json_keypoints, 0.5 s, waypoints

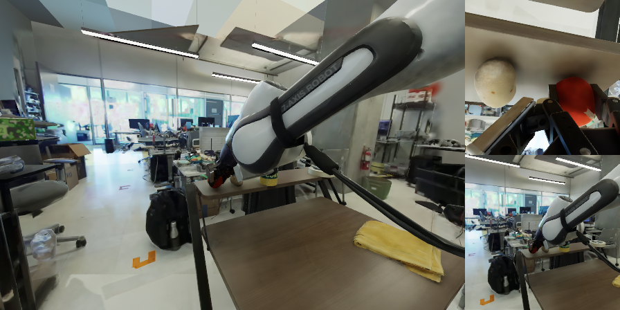R 859 308 153, 59 18 -79, -30 95 0, 39. Camera 364 476 340, 90 -40 -18, -40 -92 3
{"arm": {"points": [788.9, 286.9, 247.8, 868.1, 280.2, 153.1, 850.5, 336.7, 153.0]}}

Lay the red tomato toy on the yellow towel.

{"arm": {"points": [738.6, 256.1, 285.7, 810.6, 267.9, 189.9, 804.8, 287.0, 190.0]}}
